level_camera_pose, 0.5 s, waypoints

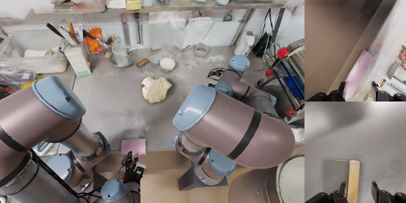R 371 818 540, 1 99 11, -93 -3 36, 48. L -96 884 217, -6 50 87, -52 -76 40, 48. Camera 923, 0 85 53, 100 0 0
R593704385501599511407497536048 L476721304494550587448424540048

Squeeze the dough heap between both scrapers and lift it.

R593712385502600507408499539047 L476725301494520598479404519037
